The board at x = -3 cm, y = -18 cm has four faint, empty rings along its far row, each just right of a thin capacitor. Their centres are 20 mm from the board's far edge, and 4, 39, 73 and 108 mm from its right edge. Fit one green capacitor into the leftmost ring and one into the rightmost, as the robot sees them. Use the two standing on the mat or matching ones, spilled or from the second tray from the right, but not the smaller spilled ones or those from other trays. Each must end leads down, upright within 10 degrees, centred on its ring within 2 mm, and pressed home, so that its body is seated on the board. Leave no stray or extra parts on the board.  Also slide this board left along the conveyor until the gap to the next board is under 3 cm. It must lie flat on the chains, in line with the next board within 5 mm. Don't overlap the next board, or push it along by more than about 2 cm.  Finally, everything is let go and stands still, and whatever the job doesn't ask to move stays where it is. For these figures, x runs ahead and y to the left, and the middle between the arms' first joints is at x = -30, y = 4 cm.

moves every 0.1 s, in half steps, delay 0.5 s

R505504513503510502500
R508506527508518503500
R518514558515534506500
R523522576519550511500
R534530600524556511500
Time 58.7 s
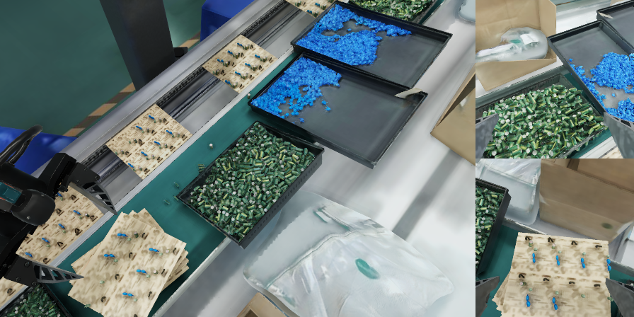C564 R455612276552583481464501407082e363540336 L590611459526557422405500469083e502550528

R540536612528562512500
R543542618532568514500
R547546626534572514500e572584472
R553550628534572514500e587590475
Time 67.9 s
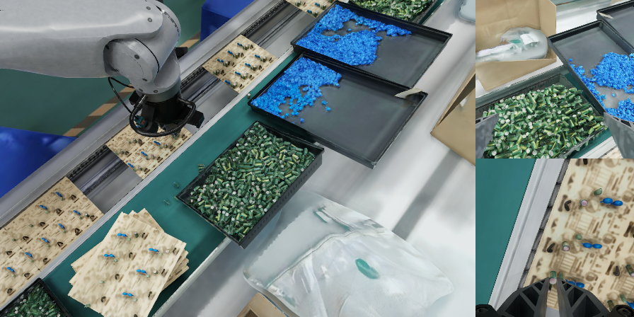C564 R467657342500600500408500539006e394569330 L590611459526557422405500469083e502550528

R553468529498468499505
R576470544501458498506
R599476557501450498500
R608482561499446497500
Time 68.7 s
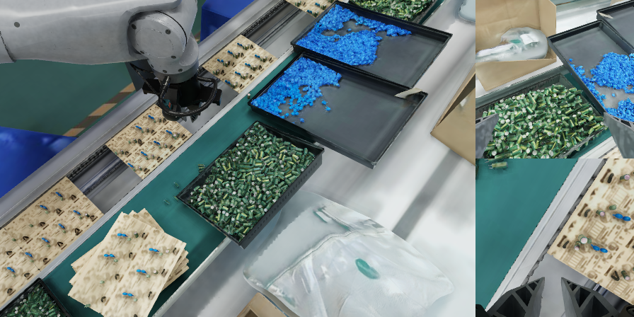C564 R477651349499600500401499515013e404569329 L590611459526557422405500469083e502550528

R543506526500480500500
R529508517500486500500e539486510
R516508508498492499500e525482502
R510504500497494501500
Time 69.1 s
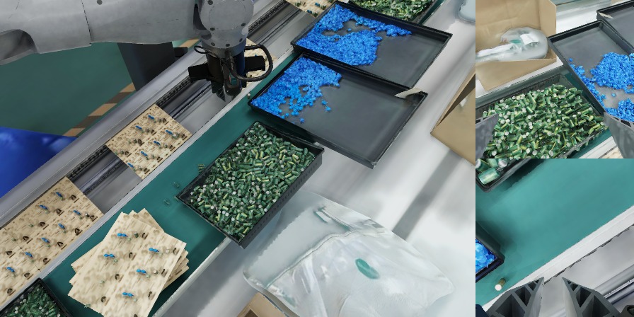C564 R497651361500600500403500478013e425569331 L590611459526557422405500469083e502550528

R506500499
hold
hold
hold
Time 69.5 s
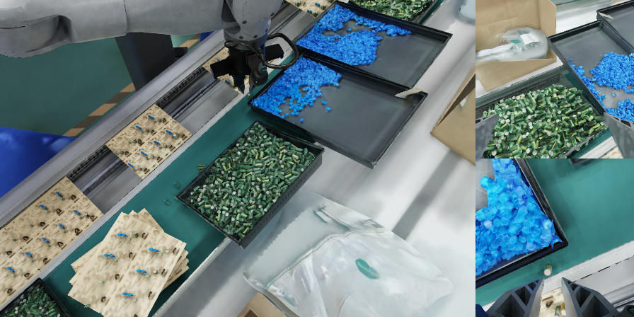C564 R504652366500600501406500465013e434568335 L590611459526557422405500469083e502550528

hold
hold
hold
R500504500
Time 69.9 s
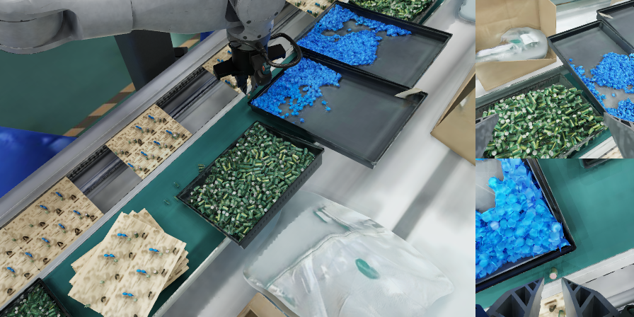C564 R506653366500600500407500462013e436567335 L590611459526557422405500469083e502550528

R501508498
R500508500
R499508502
R499506502
R500504500
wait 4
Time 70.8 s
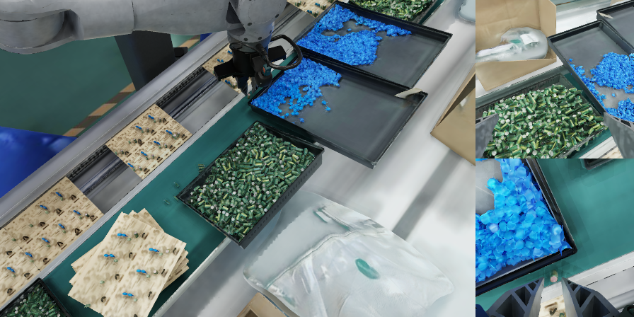C564 R506654366500600500407500462013e437567335 L590611459526557422405500469083e502550528

hold
R500500500501500498486
R500500500500500500486
hold
R500500500500500500495
R500500500501500498495
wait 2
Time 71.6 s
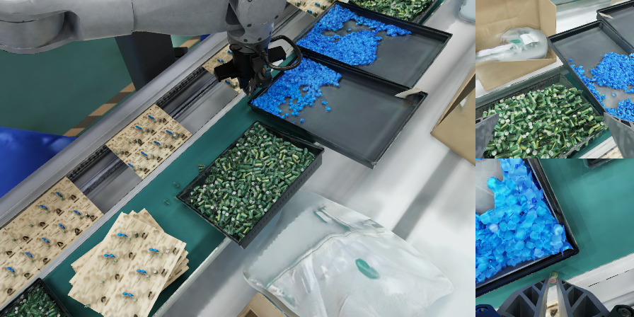C564 R506654366500600500407500462005e437567335 L590611459526557422405500469083e502550528

R500494500
R500490500
R488484489500508500495
R477480480500516500495
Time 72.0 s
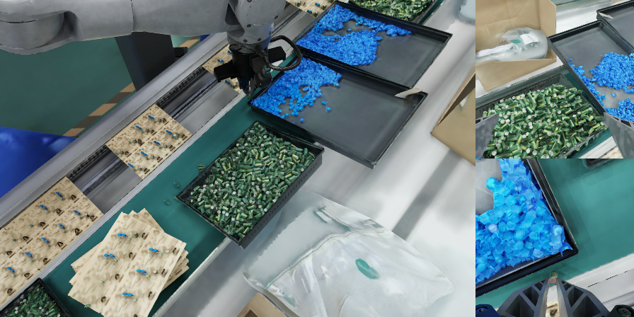C564 R506654366500600500407500462005e436567335 L590611459526557422405500469083e502550528

R451482457498528499495
R433484445498536499495
R412490431500544500495
R403492425502548501495
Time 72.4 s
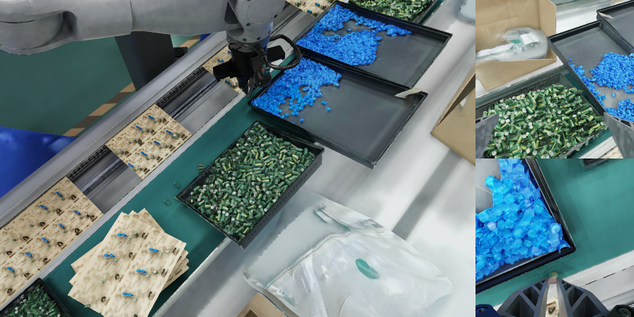C564 R505653366500600500407500463005e435567335 L590611459526557422405500469083e502550528

R397496420502550501495
R397496420500552500495
R394500421500552500495
R396502422500550500495
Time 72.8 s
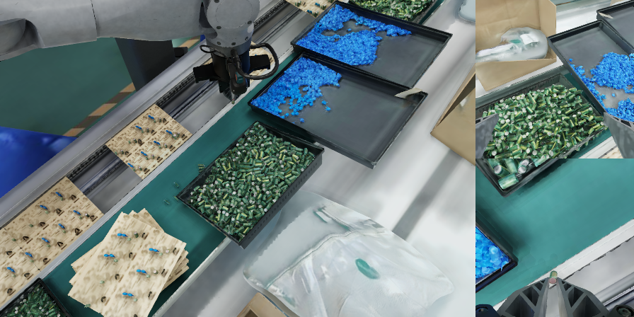C564 R495650358500600499402500483005e424565330 L590611459526557422405500469083e502550528

R396506422499550502495
R399508424499550502495
R418510439499540502495e425492522
R434510451499530502495e442502521
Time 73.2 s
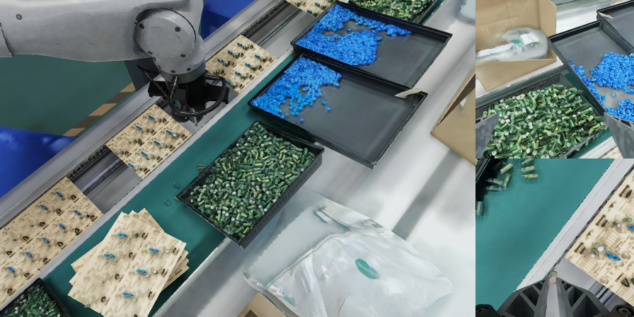C564 R476649344501600500402501517005e403561326 L590611459526557422405500469083e502550528

R456514472502520501495
R468516483502514501495
R485510490500510500495
R490508493500506500495
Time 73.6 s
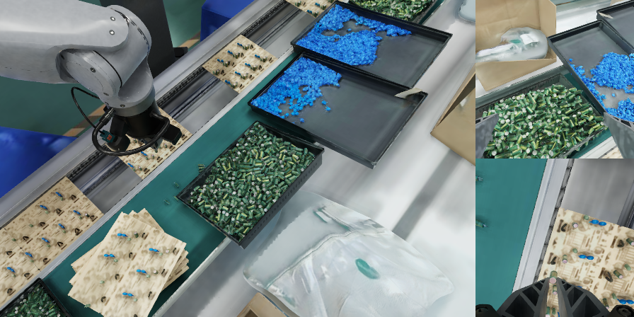C564 R459650331501600500411501546005e386557327 L590611459526557422405500469083e502550528

R497504498e494514508
Re496514507
R498504503
hold
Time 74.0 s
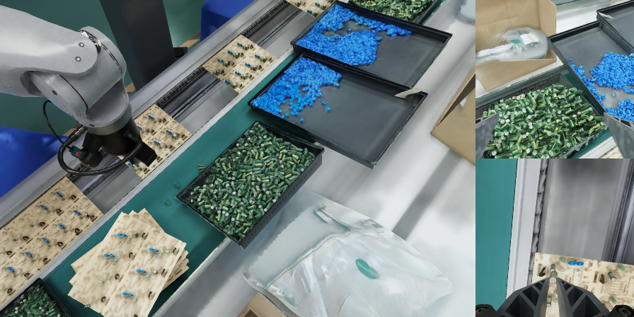C564 R450652324501600500420500560005e378557330 L590611459526557422405500469083e502550528

hold
hold
hold
hold
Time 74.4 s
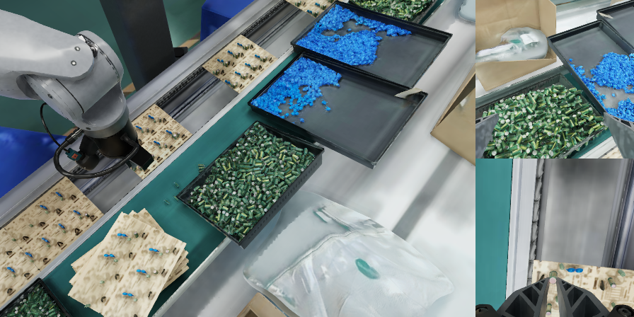C564 R449653323501600500421501561005e377558331 L590611459526557422405500469083e502550528

R500504500
R502506501
R502510501
R502512501
R499512502e499522509
R498512503e497526512
R498516506
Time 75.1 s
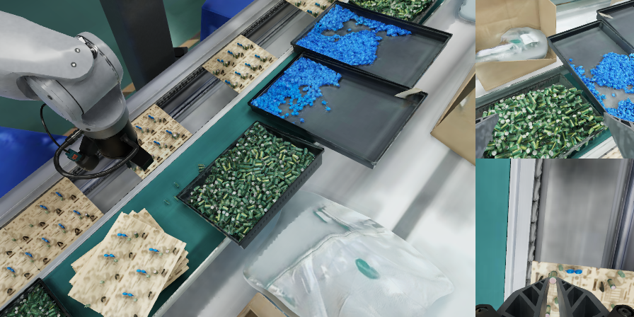C564 R449653323501600500421501561005e377559331 L590611459526557422405500469083e502550528

R499514504
R501510503
R501508503
R499506502
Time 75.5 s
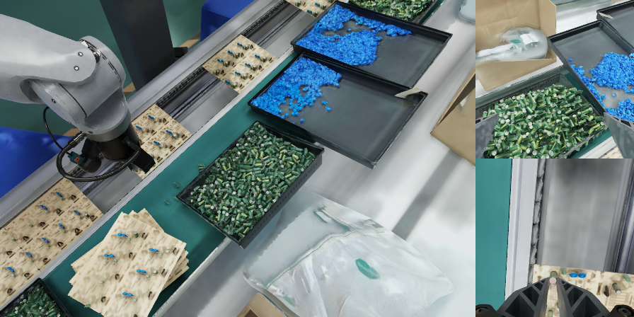C564 R450655323501600500421501561005e377560331 L590611459526557422405500469083e502550528

R499504502e498514506
R499504502e498512506
R501506503
R499504502
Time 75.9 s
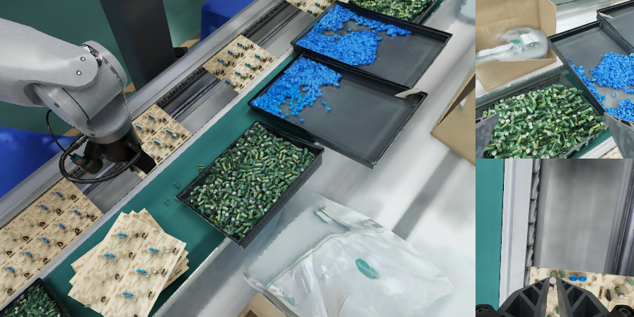C564 R449657323501600500421500561005e377563333 L590611459526557422405500469083e502550528

R499504502
R499504502
R499504502
R499504502
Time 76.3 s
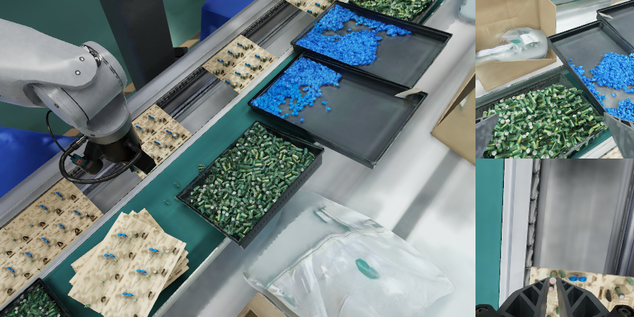C564 R449657323501600500421500561005e377564333 L590611459526557422405500469083e502550528

R499504502
R499504502
R499504502
R499504502
R502504501499500502514
R503502499
R498498496
R489496495502500501493
R479490498504502498492
R474486499505504496495e471490511
R469492503505506496540e468492515
R467502514507506497540
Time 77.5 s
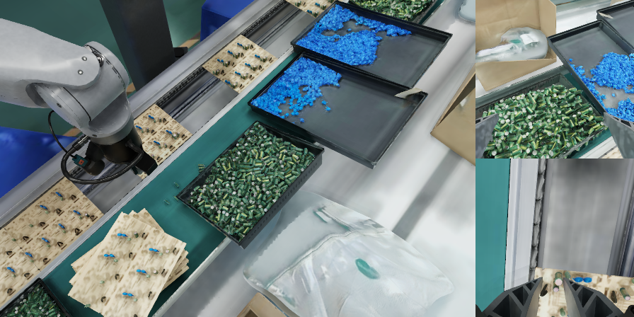C564 R450657322501600499421501561016e377564333 L590611459526557422405500469083e502550528

R468512519507504497540
R472514517505504496540
R477520516507504497529
R484524513507504497513e486516517
